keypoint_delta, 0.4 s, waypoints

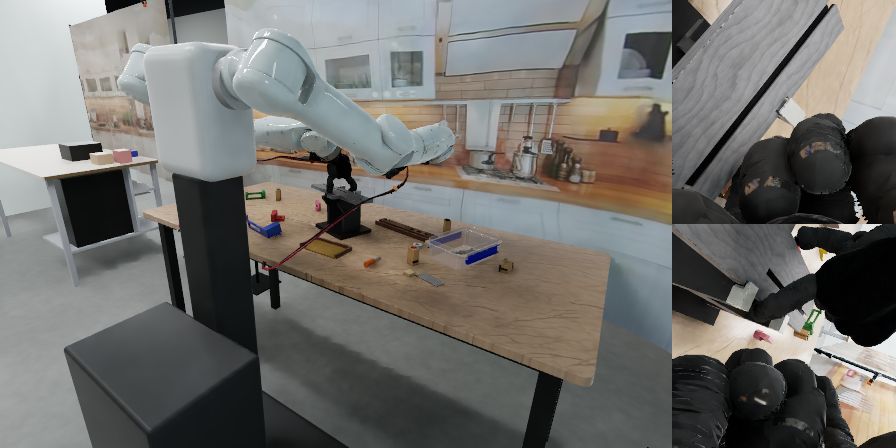R 103 239 1244, -100 6 2, -5 -55 -83, 70, tips -34 -109 196, -31 -196 195, 6 -121 123, 17 -127 123, 27 -118 106. L 2 331 1286, -27 93 26, 84 9 53, 69, tips -29 98 199, -28 181 202, 3 115 136, 20 117 137, 33 114 113. Camera 485, 0 34 94, 100 0 0

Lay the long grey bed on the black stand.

R499499500501499495501504503t500500500 L503500502462496477534504523t500500500i499501500
